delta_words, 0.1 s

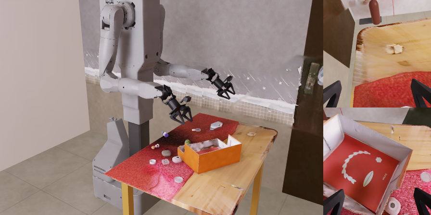R 140 660 1585, 59 63 -51, -57 -13 -81, 89. L 482 657 2041, 69 61 -39, -57 14 -81, 89. Base. Head 0 44. Camera 884, 0 34 94, 100 0 0

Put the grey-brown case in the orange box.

R right 0 tipaway 0 open 1 L right 0 tipaway 0 B509505500
